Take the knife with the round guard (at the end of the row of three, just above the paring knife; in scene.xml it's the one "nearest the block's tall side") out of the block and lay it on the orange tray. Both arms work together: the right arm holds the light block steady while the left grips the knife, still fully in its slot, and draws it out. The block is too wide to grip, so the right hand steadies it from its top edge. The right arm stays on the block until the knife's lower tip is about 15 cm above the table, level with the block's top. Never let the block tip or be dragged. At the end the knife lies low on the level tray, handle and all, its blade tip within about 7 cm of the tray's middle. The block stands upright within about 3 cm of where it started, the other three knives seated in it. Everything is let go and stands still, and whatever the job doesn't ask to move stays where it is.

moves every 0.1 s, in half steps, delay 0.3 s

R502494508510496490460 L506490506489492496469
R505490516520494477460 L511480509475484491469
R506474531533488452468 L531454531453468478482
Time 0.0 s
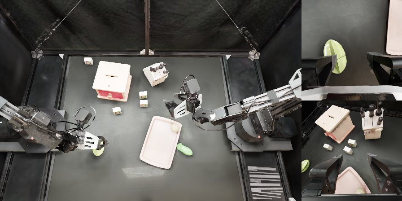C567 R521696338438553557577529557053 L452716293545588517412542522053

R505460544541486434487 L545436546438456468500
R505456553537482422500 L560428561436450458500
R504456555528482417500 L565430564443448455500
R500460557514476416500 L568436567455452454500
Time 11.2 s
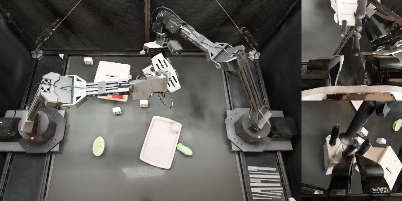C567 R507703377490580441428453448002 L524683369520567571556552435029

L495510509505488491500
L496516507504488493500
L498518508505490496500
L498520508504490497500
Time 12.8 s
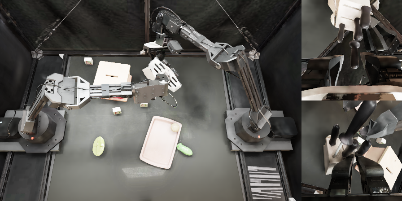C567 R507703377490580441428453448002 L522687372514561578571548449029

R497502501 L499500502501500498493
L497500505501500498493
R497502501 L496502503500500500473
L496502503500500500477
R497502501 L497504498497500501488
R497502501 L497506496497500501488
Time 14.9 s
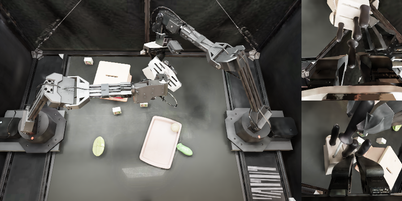C567 R507703377490580441428453448002 L522687373515561578571548449013

L507482492
L509480491
L510476490
L513478489505504498490
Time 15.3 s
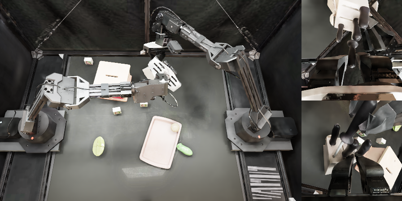C567 R507703376490580441429453448002 L521687372513562577572548449013

R498502503 L514476487505504498490
R498502503 L514474487505504498490
R498502503 L513478489505504498490
R498502503 L512478491
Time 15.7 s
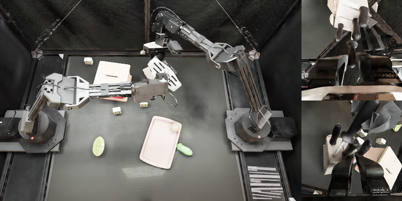C567 R507703376490580441429453448002 L521685371513563577572547449013

R498502503 L512478491
R498502503 L510480490
R498502503 L509480491
R498502503 L510480494
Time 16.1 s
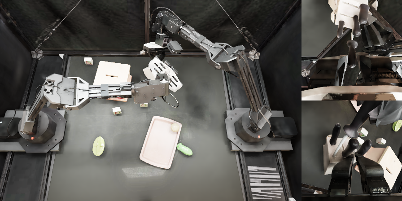C567 R507703376490580441429453448002 L522683370514562577572547449013

R498502503 L509476496
R498502503 L507484499
R498502503 L507484499
R498502503 L507482499
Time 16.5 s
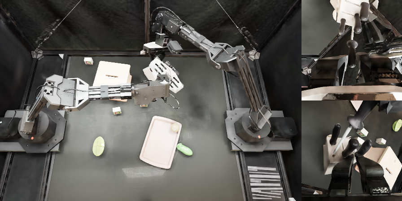C567 R507703376490580441429453448002 L523682368515562577572547448013

R498502503 L506480497
R498502503 L506484497
R498502503 L506484497
R496502503 L506482497
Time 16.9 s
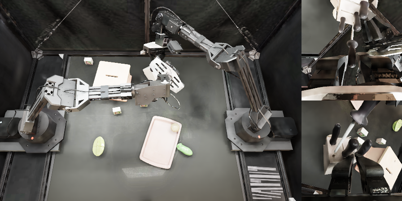C567 R507703376490580441429453448002 L523680368515562577572547448013

R498502503 L506480497
R498502503 L506482497
R498502503 L505482498
R498502503 L506482497
